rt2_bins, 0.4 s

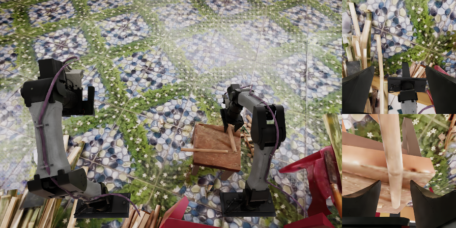R 359 -292 267, -2 0 -100, 8 -100 0, 51. L 269 359 573, 46 1 -89, 3 -100 0, 87. Camera -138 34 1217, 53 -1 -85, -1 -100 1

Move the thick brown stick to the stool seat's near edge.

0 128 127 129 126 128 128 137 128 128 128 128 128 128 0
